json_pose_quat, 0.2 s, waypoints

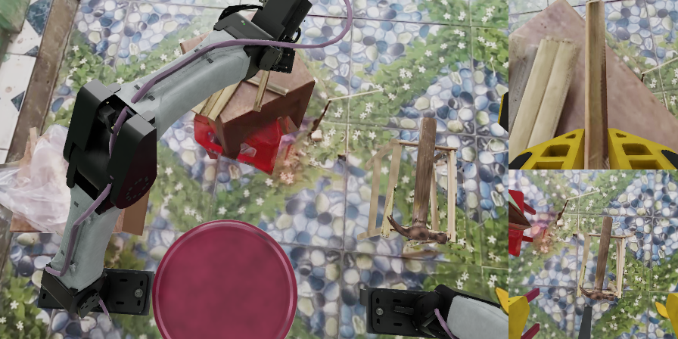R 274 -351 676, 45 1 -90, 3 -100 0, 94. L 494 3 440, 56 -8 -83, -14 -99 -1, 14. Camera 66 -5 1090, 26 4 -97, 7 -100 -2
{"right": {"position": [0.274, -0.351, 0.676], "rotation": [0.003, -0.973, -0.012, -0.229], "gripper": 0.094}, "left": {"position": [0.494, 0.003, 0.440], "rotation": [0.019, 0.953, -0.070, 0.294], "gripper": 0.014}}

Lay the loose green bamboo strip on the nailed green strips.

{"left": {"position": [0.491, 0.057, 0.469], "rotation": [0.010, 0.952, -0.040, 0.303], "gripper": 0.000}}
